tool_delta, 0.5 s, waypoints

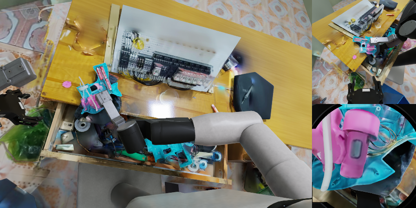R 58 791 157, -16 95 27, 86 0 51, 31. L -175 610 162, 43 86 28, 54 1 -84, 68. Camera 811, 28 91 31, 95 -30 0

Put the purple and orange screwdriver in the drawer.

R499500504500500501469 L500500500500500500501
